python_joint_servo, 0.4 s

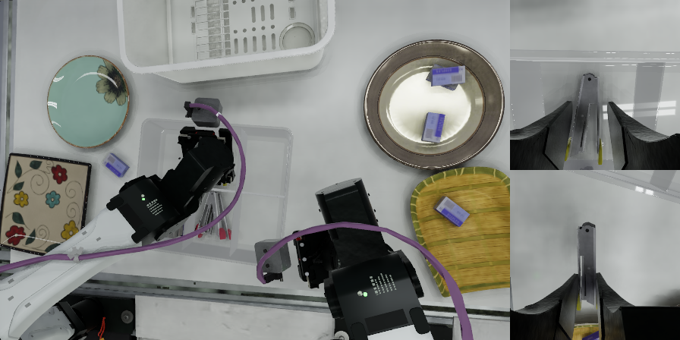R joints 19 74 53 -64 -23 -79, 195 -203 92, -5 39 -92, 98 17 2, 17. L joints -47 114 77 -26 -23 -36, 342 16 20, 56 -3 -82, -9 -100 -2, 36. Camera 298 -197 707, 2 20 -98, 1 -98 -20
right.servo_j([0.326, 1.293, 0.930, -1.113, -0.399, -1.387])
right.gripper.move(0.017)
left.servo_j([-0.819, 1.998, 1.336, -0.446, -0.400, -0.628])
left.gripper.move(0.036)

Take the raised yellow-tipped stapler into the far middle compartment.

right.servo_j([0.182, 1.514, 1.221, -1.358, -0.844, -1.086])
right.gripper.move(0.003)
left.servo_j([-0.765, 1.779, 1.414, -0.641, -0.261, -0.637])
